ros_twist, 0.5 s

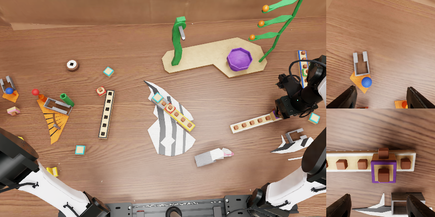R 296 -388 94, -1 3 -100, 21 -98 -3, 56. L 454 587 201, 62 12 -78, 28 -96 8, 51. Camera 44 46 888, 34 -2 -94, -6 -100 0

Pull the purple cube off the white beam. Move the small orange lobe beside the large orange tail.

right_twist: {linear: {x: -0.002, y: 0.001, z: -0.035}, angular: {x: 0.01, y: 0.03, z: 0.00}}
right_gripper: {position: 0.056}
left_twist: {linear: {x: 0.002, y: 0.023, z: -0.130}, angular: {x: 0.00, y: 0.23, z: 0.18}}
left_gripper: {position: 0.050}
